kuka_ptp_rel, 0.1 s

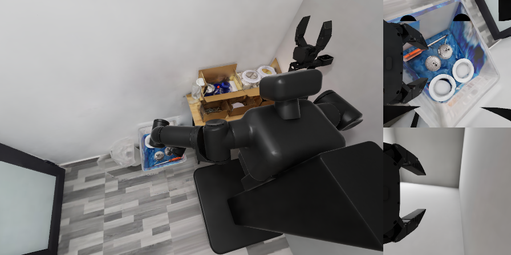R joints 3 -5 -7 -149 -90 -1 23, 328 -241 608, 28 11 95, 96 -11 -27, 108. L joints 126 127 54 -91 159 -43 28, 304 427 -276, 18 29 -94, 85 -53 0, 95. Camera -206 369 885, 49 -11 -86, -23 -97 0

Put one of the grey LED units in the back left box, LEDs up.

L: PTP_REL {A1 0.23, A2 0.14, A3 0.10, A4 0.51, A5 0.16, A6 0.26, A7 -0.30}
L: GRIP(96.1)
